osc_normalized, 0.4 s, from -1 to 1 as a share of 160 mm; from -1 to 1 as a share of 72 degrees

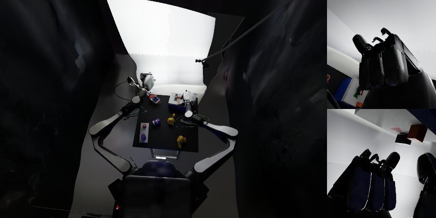R 565 -110 145, 45 74 -49, -89 43 -17, 30, tips 40 99 67, 43 44 73, 23 74 5, 38 72 -10, 49 71 -26. L 632 185 302, 58 30 -76, 70 -66 27, 46, tips 33 -108 76, 34 -37 78, 17 -76 7, 31 -76 -4, 42 -80 -24. Camera -171 -5 1272, 51 2 -86, 4 -100 0

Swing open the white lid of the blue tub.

[0.049, 0.035, -0.184, 0.000, 0.000, 0.000, 0.21, 0.000, 0.000, 0.000, 0.000, 0.000, 0.000, 0.000, 0.000, 0.000, 0.000, 0.000, 0.000, 0.000, 0.000, 0.000, 0.000, 0.000, 0.000, 0.000, 0.000, 0.000, -0.10, 0.000, 0.000, 0.000, 0.000, 0.000, 0.000, 0.000, 0.000, 0.000, 0.000, 0.000, 0.000, 0.000, 0.000, 0.000]
